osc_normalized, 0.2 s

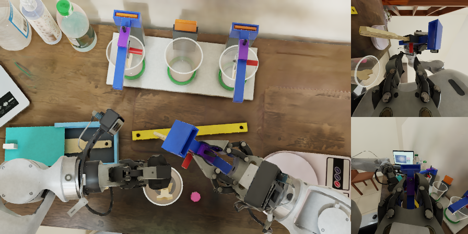R 299 -32 267, 35 92 16, 94 -35 -1, 19. L 257 22 216, 21 -98 1, 1 1 100, 25. Camera 227 -1 1007, 16 2 -99, 14 -99 0

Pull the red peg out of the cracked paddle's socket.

[-0.028, -0.010, -0.014, 0.011, -0.016, 0.034, 1.00, 0.000, 0.000, 0.000, 0.000, 0.000, 0.000, 0.60]
